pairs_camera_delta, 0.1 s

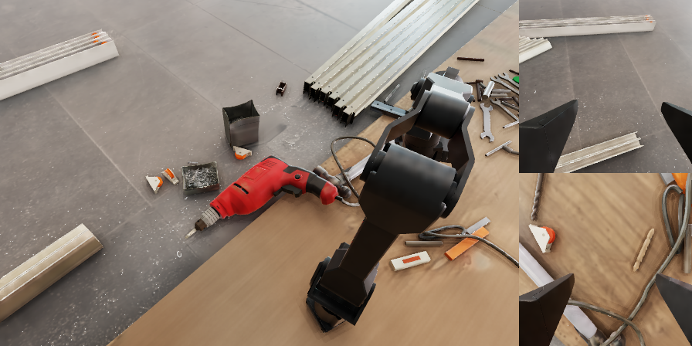R 318 8 696, 24 52 82, -6 85 -52, 86. L -444 -1 443, -34 -18 92, 89 -38 26, 86. Camera 651, 0 -59 -81

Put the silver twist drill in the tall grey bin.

R: position x=+26 y=+44 z=-7 rotation rx=-2.9 ry=+7.1 rz=+13.3 grip=+1
